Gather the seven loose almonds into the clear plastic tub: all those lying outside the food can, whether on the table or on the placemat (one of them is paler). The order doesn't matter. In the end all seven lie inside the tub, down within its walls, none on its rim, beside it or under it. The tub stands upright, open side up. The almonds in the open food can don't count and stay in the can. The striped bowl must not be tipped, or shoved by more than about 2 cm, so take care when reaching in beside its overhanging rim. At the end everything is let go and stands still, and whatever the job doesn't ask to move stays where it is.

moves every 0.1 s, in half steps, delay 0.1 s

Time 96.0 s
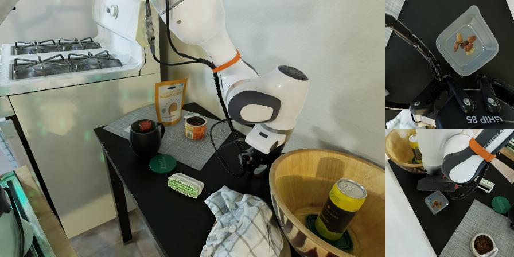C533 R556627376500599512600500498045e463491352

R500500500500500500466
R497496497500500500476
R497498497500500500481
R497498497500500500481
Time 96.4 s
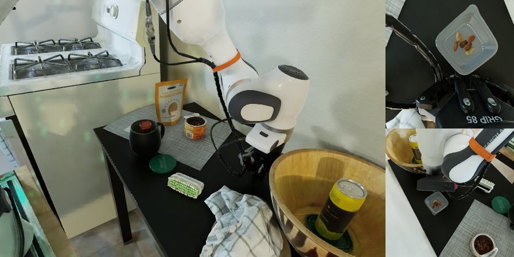C533 R556626377501599512600500498020e463491352

R496498499500500500481
R496498499
R496498499
R496498499
R496498499
R496498499
R496498499
R496498499
R496498499
R496498499
R496498499
R496498499
R496498499
R496498499
R496498499
R496498499
R496498499
R498498499
hold
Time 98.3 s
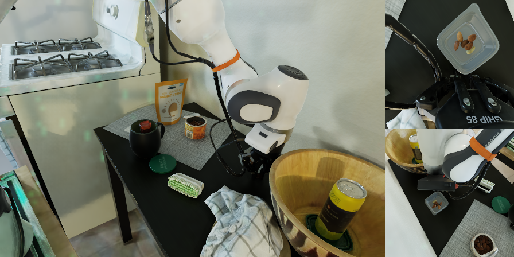C533 R555626376500599512600500498020e463490351

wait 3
R495488493
R487478484
R487454478
R488434477
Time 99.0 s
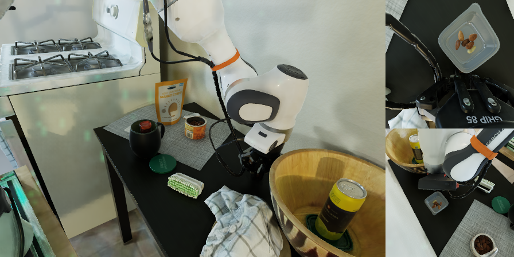C533 R555626376500599512600500498020e463490351

R493422484497496500490
R493420489493494499490
R489436504487484497490
R486454517481478497490
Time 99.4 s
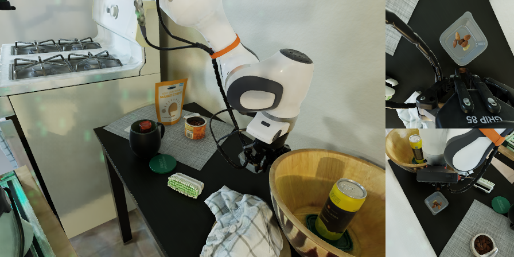C533 R555615375503599514600497499020e459483349

R484470531475470495490
R486482541470466493490
R491486545467462490490
R498486548463462487490
